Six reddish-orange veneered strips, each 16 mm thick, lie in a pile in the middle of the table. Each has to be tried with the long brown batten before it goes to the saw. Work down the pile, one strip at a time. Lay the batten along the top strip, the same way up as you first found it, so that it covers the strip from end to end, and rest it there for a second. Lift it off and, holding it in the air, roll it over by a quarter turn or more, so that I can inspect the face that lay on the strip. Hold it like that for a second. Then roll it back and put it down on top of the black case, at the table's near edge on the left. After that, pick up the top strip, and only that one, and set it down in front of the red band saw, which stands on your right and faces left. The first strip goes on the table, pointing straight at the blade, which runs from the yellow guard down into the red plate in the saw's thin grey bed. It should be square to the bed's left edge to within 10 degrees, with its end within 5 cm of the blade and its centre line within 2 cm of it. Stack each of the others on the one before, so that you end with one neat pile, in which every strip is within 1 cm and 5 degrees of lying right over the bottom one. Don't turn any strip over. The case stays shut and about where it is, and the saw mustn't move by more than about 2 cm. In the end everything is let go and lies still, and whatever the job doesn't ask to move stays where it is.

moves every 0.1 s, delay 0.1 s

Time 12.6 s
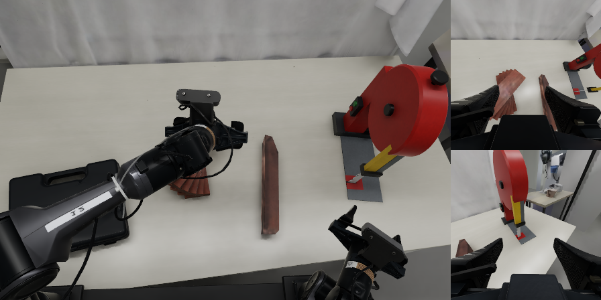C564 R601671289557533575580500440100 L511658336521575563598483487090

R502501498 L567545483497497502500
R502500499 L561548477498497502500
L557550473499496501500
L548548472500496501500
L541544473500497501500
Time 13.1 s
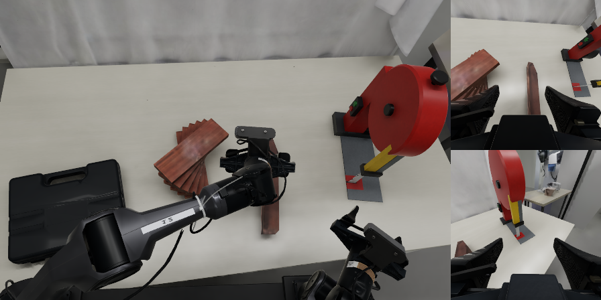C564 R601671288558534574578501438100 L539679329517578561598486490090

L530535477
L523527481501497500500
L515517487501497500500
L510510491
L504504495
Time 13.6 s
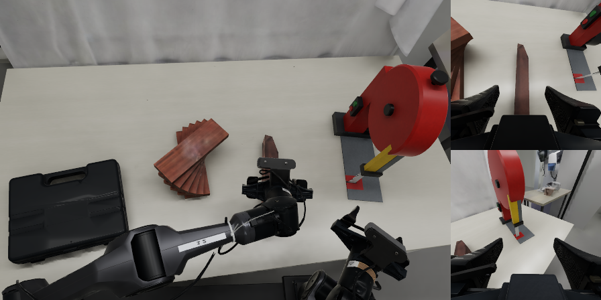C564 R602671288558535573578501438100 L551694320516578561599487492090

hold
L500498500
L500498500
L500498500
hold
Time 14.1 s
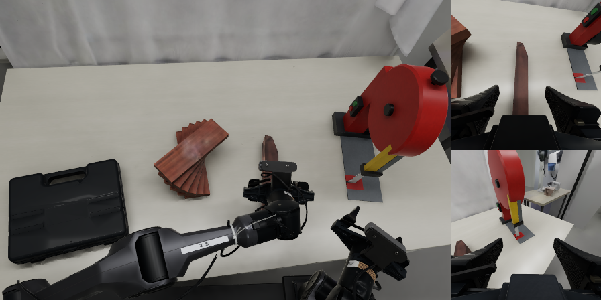C564 R602671288558535573578501438100 L552695320515578561599487493090

hold
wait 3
L501504502
L502508503
L503519505499500502500
L504529508498500504500
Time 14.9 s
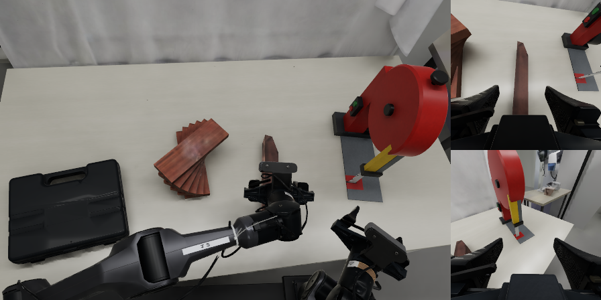C564 R602671288558535573578501438100 L552696320514577562599487493090

L503536508497500505500
L500539506495500507500
L498535506495500506500
L497529505496500505500
L497519503497500503500
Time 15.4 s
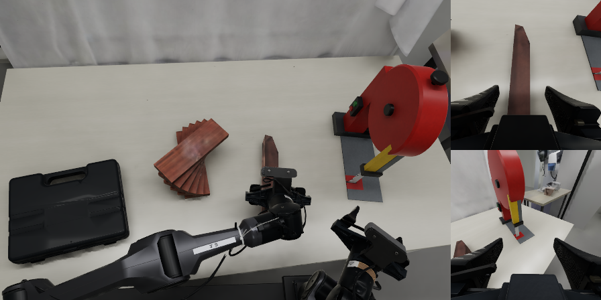C564 R602671288558535573578501438100 L554710321510580559600493493090

L498512502
L498506502
L499502503
L499502503
L498502503
L498502503
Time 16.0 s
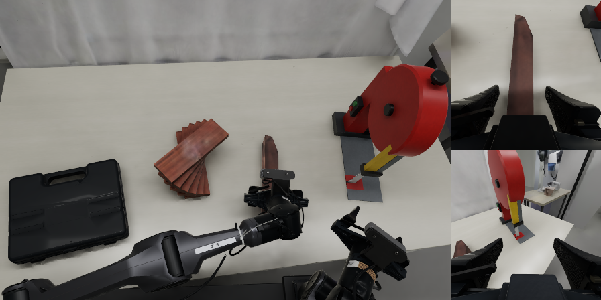C564 R602671288558535573578501438100 L553714321508581558600495493090

L498501503
L498501502
hold
hold
hold
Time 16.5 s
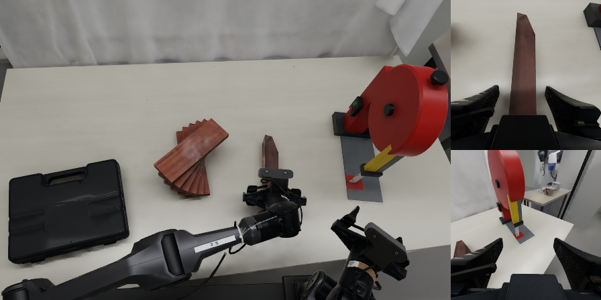C564 R602671288558535573578501438100 L552715322507582557600495494090

L501497500
L501497500
L502497500
L502497500
L502497500
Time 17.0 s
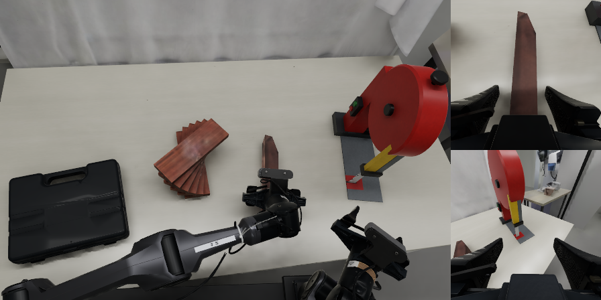C564 R602671288558535573578501438100 L552715322507582556600496494090

L501498500
L501498500
L501498500
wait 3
L500501500500500500460
L500501500500500500460
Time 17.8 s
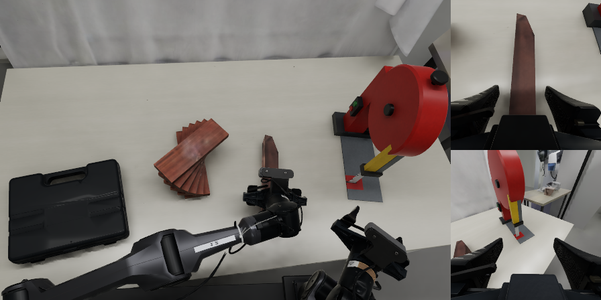C564 R602671288558535573578501438100 L553714322508582557600495494082

L500501500500500500460
L500501500500500500465
L500501500500500500478
L500500500500500500480
L500500500500500500480
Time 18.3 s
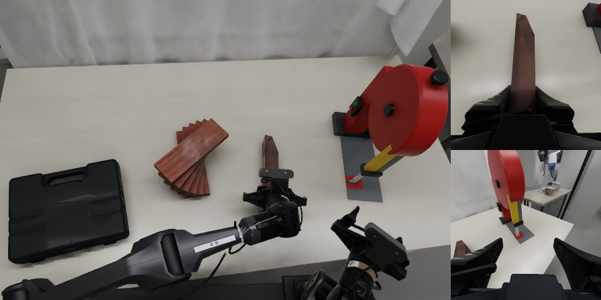C564 R602671288558535573578501438100 L553714322508582557600495493040

L500501500500500500480
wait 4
L500495500
L500489500501500499490
L500473500503501496490
L501457501504502493490
L502438502504508494490
L504422504505514495490
L491420510503519501490
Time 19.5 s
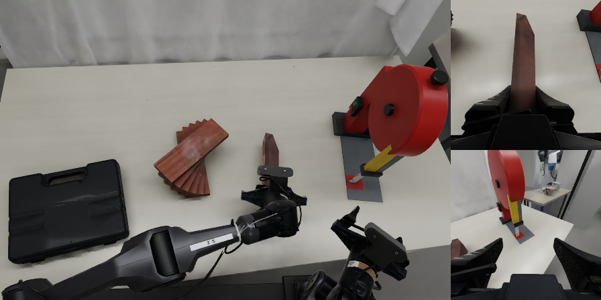C564 R602671288558535573578501438100 L551706320511582556599494489040

L477427514501521506490
L460449519501521506490
L448466522501521504490
L444479523502521501490
L445483524503521499490
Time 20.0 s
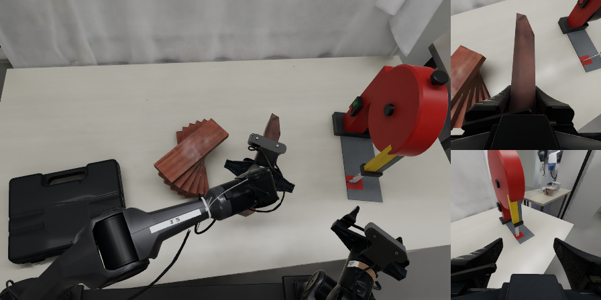C564 R602671288558535573578501438100 L536686325520585549593500462040

L447482523504522497490
L448480523504522497490
L449480523505521496490
L450481523505520496490
L455485521505515496490
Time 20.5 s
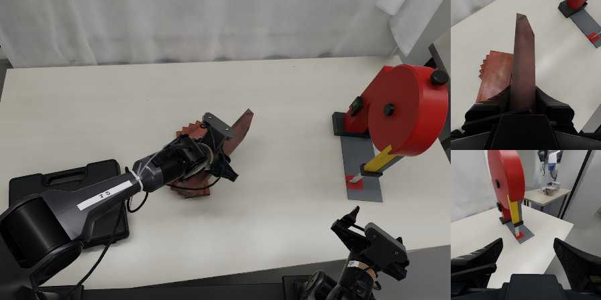C564 R602671288558535573578501438100 L509685333531586540578500438040

L460489520505510496490
L473497516505505496490
L483502513505502496490
L494502510504500496490
L501499508504500496490
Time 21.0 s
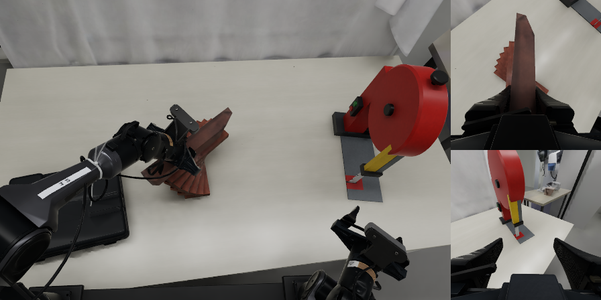C564 R602671288558535573578501438100 L493688337537586536571500429040

L504496506503500497490
L503495506503500498490
L503494505502500498490
L503494505502500498490
L503494505502500498490
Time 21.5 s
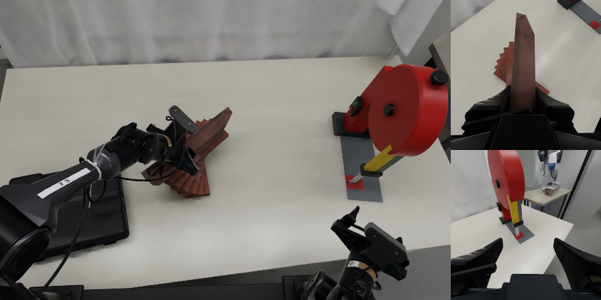C564 R602671288558535573578501438100 L493688337538585537571499429040

L503494505502500498490
L503494505502500498490
L503495505
L503495504
L502496503
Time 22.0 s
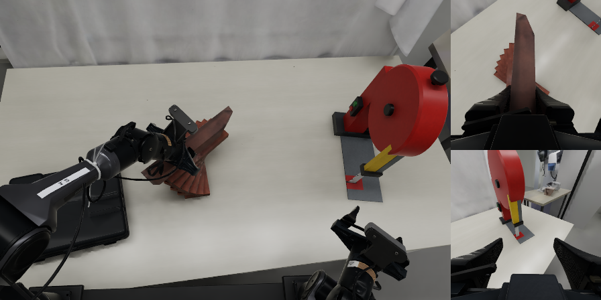C564 R602671288558535573578501438100 L494688338539584538570499429040

L502497502
hold
hold
hold
hold
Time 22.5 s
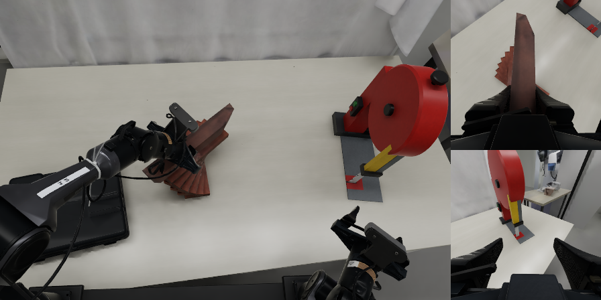C564 R602671288558535573578501438100 L494687338540583539571500429040

hold
L499504501
L499506502
L499508503
L499509503
L498510501
L498509500
L498510499
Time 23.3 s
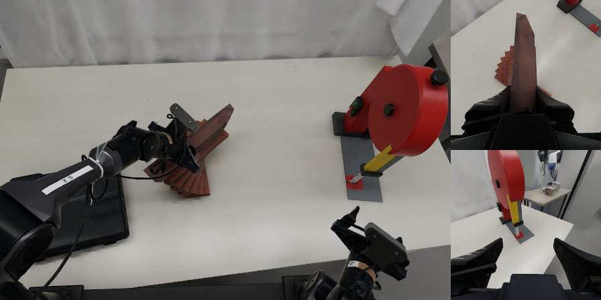C564 R602671288558535573578501438100 L495689340540583539570500429040

L498512498
L497512498
L497514497
L496517497
L496518496
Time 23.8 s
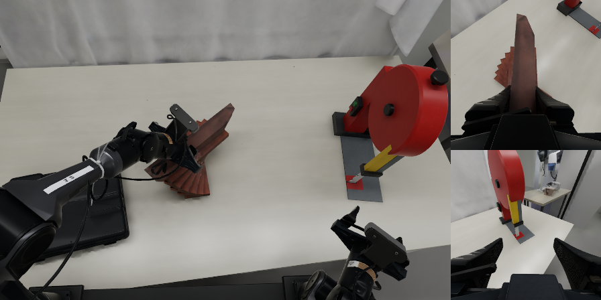C564 R602671288558535573578501438100 L495690340541581541571500429040

L496521495498500502490
L495524494497500503490
L500500500500500500490
L500500500500500500490
L499503498
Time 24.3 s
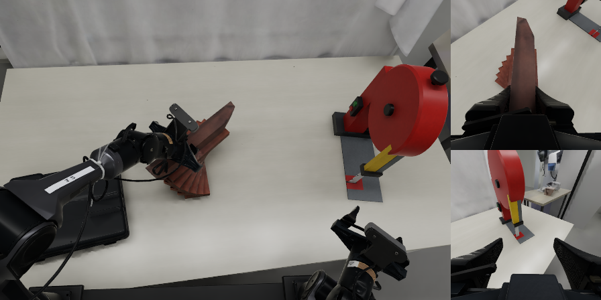C564 R602671288558535573578501438100 L496690342542579543571500430040

L499503498
L499505498
L499506498
L499506498
L499506498
L499506498
L499506498
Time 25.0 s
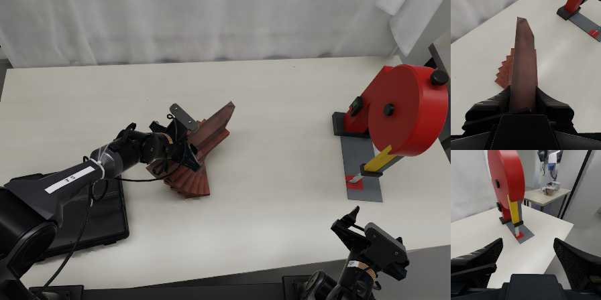C564 R602671288558535573578501438100 L496690342543579544571500430040

L499506498
L499506498
L499505498
L499505498
L499505498
L499504498
L499504498
L499504498
L499504498
L499503498
L499503499
L499503499
L499503498
L499503498
L499503499
L499503499
L499503499
L499502499
L499502499
L499502499
L500502499
L499502499
L499502499
L500502499
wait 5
L499494500497499499490
L499488501494498498490
L494478506490491494490
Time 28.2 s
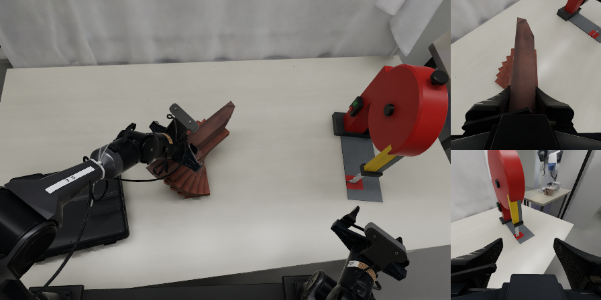C564 R602671288558535573578501438100 L496690342543579543571500430040

L490468511488484490490
L487466516488475485490
L486466519490469482490
L488466521493465480490
L490465522494464479490
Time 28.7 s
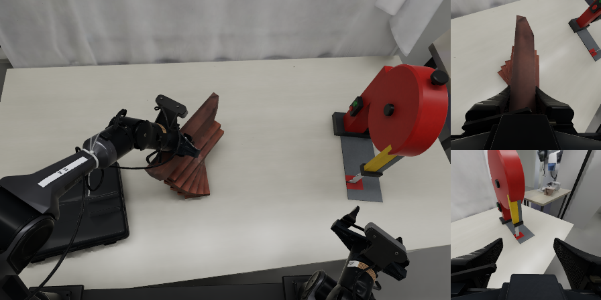C564 R602671288558535573578501438100 L491687344541583538585480452040

L490463523497464477490
L490459526501465476490
L489453530505465474490
L489447533508465473490
L488443534511467471490
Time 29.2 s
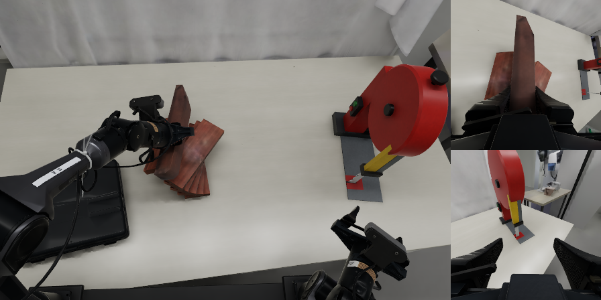C564 R602671288558535573578501438100 L485688349537580547591458500040

L486440535513468470490
L484434535516470468490
L483429533518471466490
L482422530522475465490
L482417527524478463490
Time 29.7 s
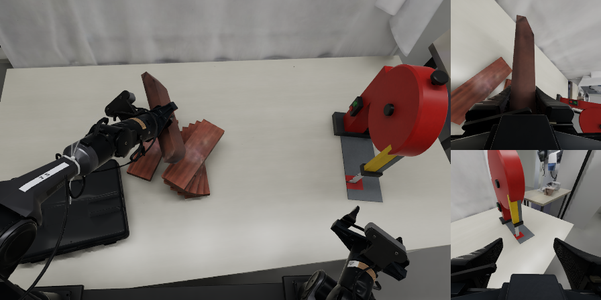C564 R602671288558535573578501438100 L477681357534566567567433532040

L484411521526483461490
L487406514528488460490
L491402503529495460490
L493400494530499459490
L497402485530505463490
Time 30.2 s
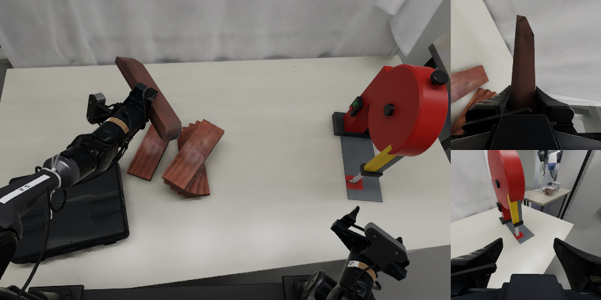C564 R602671288558535573578501438100 L470665362537534586525407526040

L500405478530508468490
L501416478525509473490
L501425479520508475490
L501435484516506480490
L500442487514505484490
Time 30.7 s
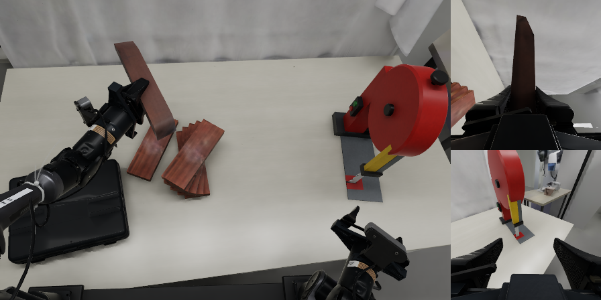C564 R602671288558535573578501438100 L470650356548504588494400507040

L499447491513503488490
L499450492513502490490
L499451493513501492490
L499451494513501492490
L499451494513501493490
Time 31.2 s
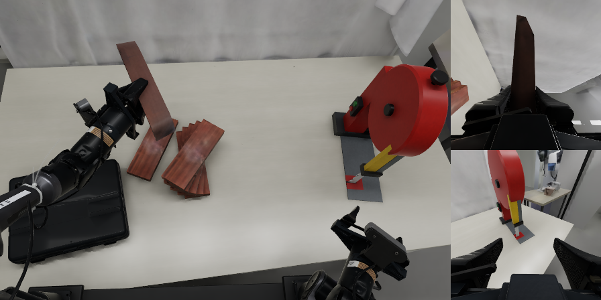C564 R602671288558535573578501438100 L470648355550500587488401507040

L499451494513501493490
L499457495512501493490
L499470497508501495490
L499486499504500498490
L499497501
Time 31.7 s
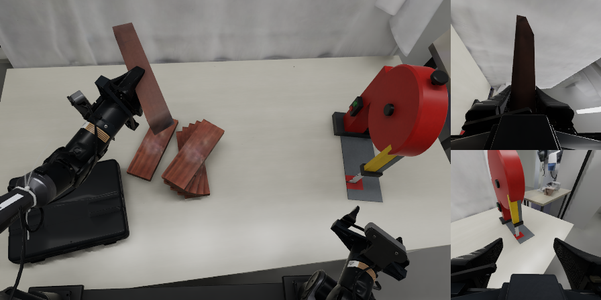C564 R602671288558535573578501438100 L470636354550487585482402496040

L500502501
L500502501
L500502501
L500502501
L500502501
L500502501
hold
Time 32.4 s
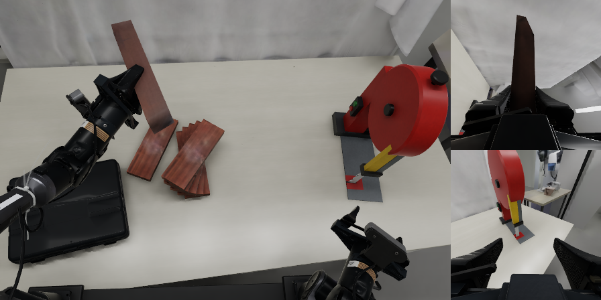C564 R602671288558535573578501438100 L470635354550486585482402495040

hold
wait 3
L499504499499500502490
L498506498498499505490
L493515494495497513490
L488523489493495520490
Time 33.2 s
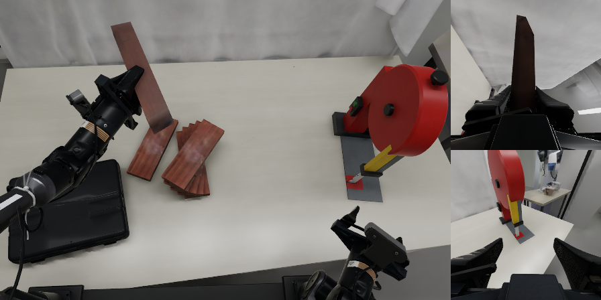C564 R602671288558535573578501438100 L469637354549490586485401497040

L480534481489494526490
L473544476486494530490
L467549471484494533490
L464551467483494534490
L460550462483495534490
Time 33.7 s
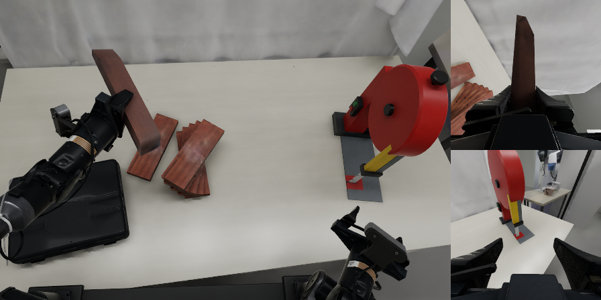C564 R602671288558535573578501438100 L460650345540522589521403515040

L457550459482496534490
L453549455482497533490
L450548452482498534490
L449545450481500534490
L449543448481502534490
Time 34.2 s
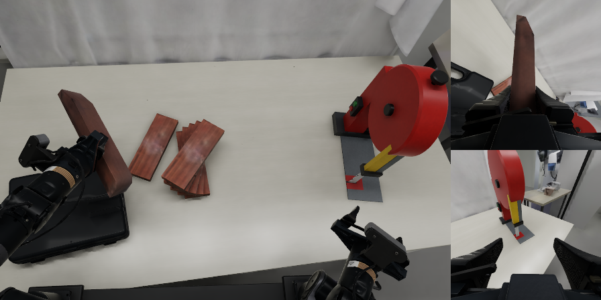C564 R602671288558535573578501438100 L443667327518557580559428538040

L454540450482505533490
L457538452483508533490
L463534460485513533490
L467531467487516533490
L472530473489516530490
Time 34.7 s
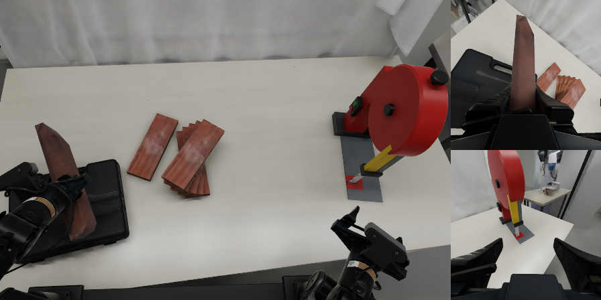C564 R602671288558535573578501438100 L428680308497577564586469541040

L474531477490515527490
L481535481492510520490
L488538484493507514490
L494533489495504508490
L498525492497502504490
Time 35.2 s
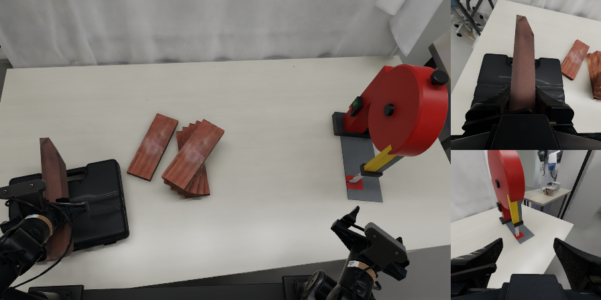C564 R602671288558535573578501438100 L421691300486580558596497528040

L498516494497501503490
L497511495497500502490
L496509495497500503490
L495508494497500503490
L494508494497500503490
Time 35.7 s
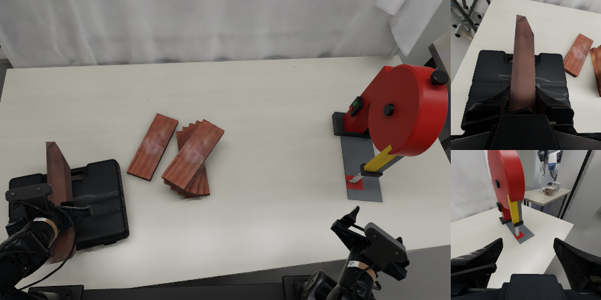C564 R602671288558535573578501438100 L422694300486581557597498526040

L494509494496499503490
L495507495497499503490
L497504497
L497502498
L497502498
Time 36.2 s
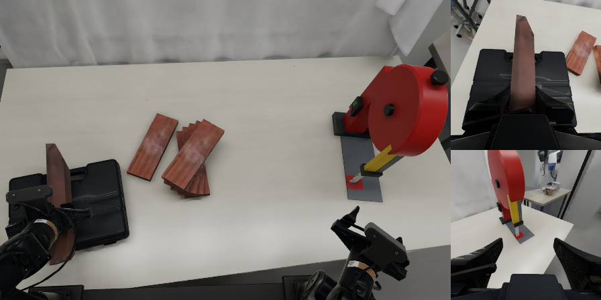C564 R602671288558535573578501438100 L421695299485581557597500525040

L498501498
hold
hold
hold
hold
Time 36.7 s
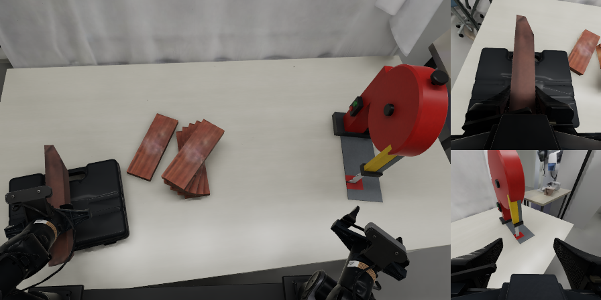C564 R602671288558535573578501438100 L421696299484581556596501526040

L500502500
L500505500
L501507500
L502507501
L503506502
L504506502
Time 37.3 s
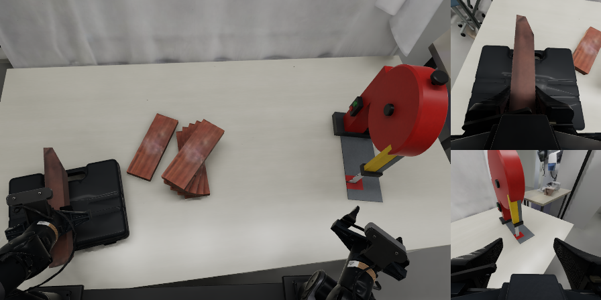C564 R602671288558535573578501438100 L420698298482582555596503527040

L503507502
L503507502
L503507501
L502508500
L502509499
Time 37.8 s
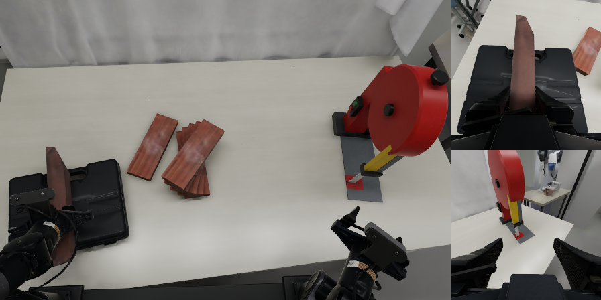C564 R602671288558535573578501438100 L420700300483581557596502527040

L500500500500500500490
L500500500
hold
L500502498
L500502499
